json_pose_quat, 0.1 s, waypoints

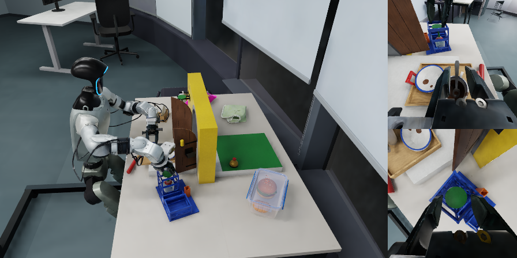R 324 -251 116, 24 37 -90, 85 -53 1, 49. L 252 -57 106, -1 -91 -42, -100 -1 4, 26. Camera 367 -1108 909, 6 82 -57, 100 -8 0
{"right": {"position": [0.324, -0.251, 0.116], "rotation": [0.105, -0.850, -0.475, -0.203], "gripper": 0.049}, "left": {"position": [0.252, -0.057, 0.106], "rotation": [0.390, 0.605, -0.587, 0.370], "gripper": 0.026}}

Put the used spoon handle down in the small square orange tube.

{"right": {"position": [0.323, -0.252, 0.116], "rotation": [0.103, -0.850, -0.475, -0.204]}, "left": {"position": [0.253, -0.062, 0.105], "rotation": [0.383, 0.602, -0.591, 0.377], "gripper": 0.000}}
